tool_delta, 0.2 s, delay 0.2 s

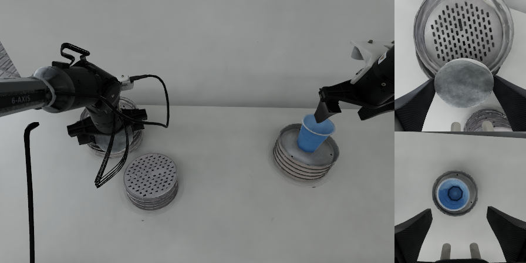R 305 305 359, -3 95 31, 100 1 9, 92. L -192 419 397, -16 91 38, 92 0 39, 88. Camera 496, 2 71 70, 100 -3 0

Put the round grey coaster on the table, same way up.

R500500500 L497497473499499504489
